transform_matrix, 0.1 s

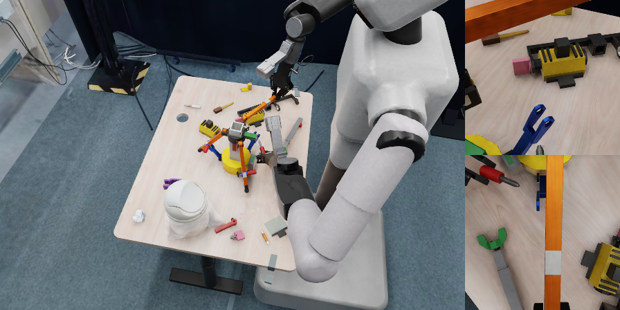R 242 -251 213, 15 21 -97, 81 -59 0, 12. L 253 -89 82, 34 -68 -65, -90 -43 -2, 15. Camera 214 696 1121, 11 -59 -80, -98 -19 0
right matrix: 0.573 0.806 0.151 0.242 0.779 -0.592 0.205 -0.251 0.255 0.000 -0.967 0.213; gripper: 0.012
left matrix: 0.272 -0.900 0.340 0.253 -0.593 -0.435 -0.678 -0.089 0.758 -0.017 -0.652 0.082; gripper: 0.015

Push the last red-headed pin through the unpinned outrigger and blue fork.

right matrix: 0.560 0.815 0.148 0.242 0.789 -0.579 0.205 -0.248 0.252 0.002 -0.968 0.212; gripper: 0.000
left matrix: 0.280 -0.896 0.345 0.250 -0.584 -0.444 -0.679 -0.090 0.762 -0.011 -0.647 0.078; gripper: 0.000
